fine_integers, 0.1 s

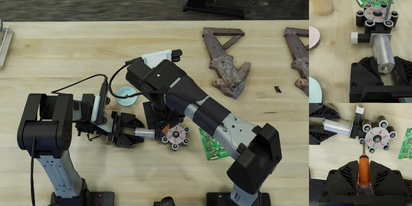R 215 -15 135, -6 -5 -100, 22 -98 3, 20. L 229 65 14, -8 -95 -30, -100 8 0, 29. Camera -14 7 893, 38 1 -93, 1 -100 -1
21492,-1467,13527,30826,3366,-1043,1984,22940,6527,1422,13635,-14733,9942,2869

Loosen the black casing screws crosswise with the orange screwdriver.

21282,-1436,13372,30849,3485,-983,0,22941,6531,1421,13646,-14746,9941,0
